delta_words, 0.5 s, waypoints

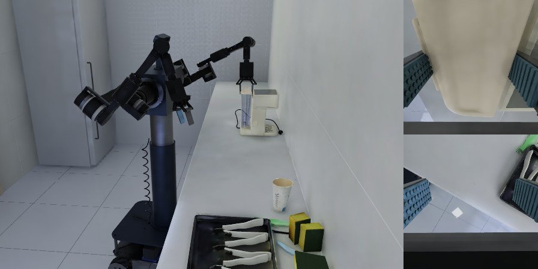R -63 504 1514, 30 95 -9, 43 -22 -88, 84. L 300 581 2403, 0 97 -26, 100 -2 -9, 69. Base. Camera 852, 0 34 94, 100 0 0

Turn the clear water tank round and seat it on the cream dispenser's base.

R right 0 tipaway 0 L right 2 down 4 ccw 1 close 41 B500500500
